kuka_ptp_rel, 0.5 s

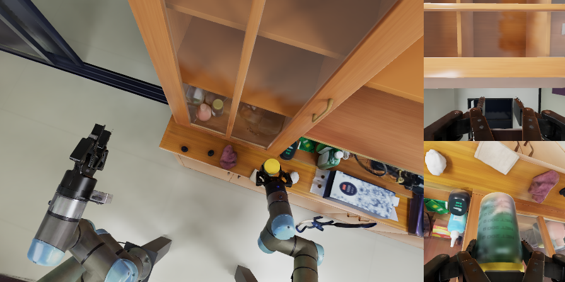R joints 88 -86 127 -180 -76 -12, 588 -125 214, 73 22 -64, -29 96 0, 68. L joints 67 -127 113 -166 -67 -89, 434 379 682, 100 0 0, 0 0 -100, 45. Camera 338 52 1363, 24 8 -97, 33 -94 0

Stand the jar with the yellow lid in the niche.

R: PTP_REL {A1 -17.23, A2 -3.72, A3 0.36, A4 6.63, A5 9.36, A6 -9.51}
R: GRIP(27.9)
L: GRIP(45.1)
